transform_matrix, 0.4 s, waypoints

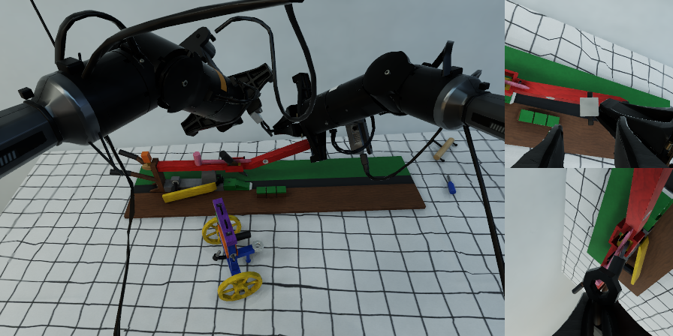R 451 -9 197, 44 64 -63, -71 -17 -68, 5. L 412 49 266, 66 -33 -67, 12 -84 53, 27. Camera -9 26 550, 72 3 -70, 0 -100 -5
right matrix: 0.540 -0.715 0.445 0.451 -0.752 -0.172 0.636 -0.009 -0.378 -0.678 -0.630 0.197; gripper: 0.005
left matrix: 0.742 0.119 0.660 0.412 0.428 -0.841 -0.330 0.049 0.516 0.527 -0.675 0.266; gripper: 0.027

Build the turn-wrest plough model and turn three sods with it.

right matrix: 0.541 -0.714 0.444 0.451 -0.750 -0.172 0.638 -0.009 -0.380 -0.678 -0.629 0.196; gripper: 0.002
left matrix: 0.743 0.142 0.654 0.434 0.441 -0.839 -0.318 0.040 0.504 0.525 -0.686 0.243; gripper: 0.028
